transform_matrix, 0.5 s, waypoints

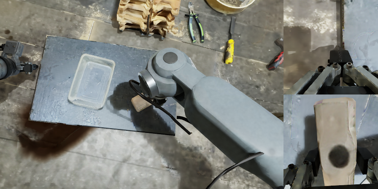R 435 -7 68, 2 -2 -100, -76 -65 -1, 53. L 461 440 23, 39 -3 -92, 12 -99 8, 0. Camera 292 64 699, 22 -6 -97, 20 -97 10
right matrix: 0.653 -0.757 0.025 0.435 -0.756 -0.654 -0.020 -0.007 0.031 -0.006 -0.999 0.068; gripper: 0.053
left matrix: 0.914 0.116 0.388 0.461 0.138 -0.990 -0.028 0.440 0.381 0.079 -0.921 0.023; gripper: 0.000

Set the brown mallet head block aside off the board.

right matrix: 0.748 -0.663 0.027 0.449 -0.663 -0.748 -0.026 -0.084 0.037 0.002 -0.999 0.075; gripper: 0.012
left matrix: 0.915 0.114 0.386 0.463 0.137 -0.990 -0.034 0.415 0.379 0.084 -0.922 0.022
